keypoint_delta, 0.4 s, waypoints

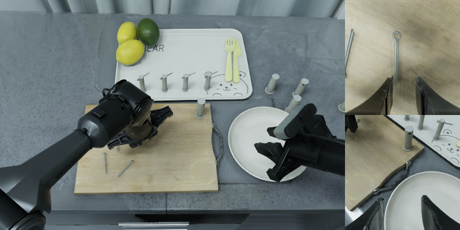R 184 560 273, -54 66 52, 67 -3 74, 37. L -75 664 334, 1 98 17, 86 -10 50, 19. Camera 705, 0 86 51, 100 1 0

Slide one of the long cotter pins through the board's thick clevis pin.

R501509505499501496507503501 L496488498498498512489498509
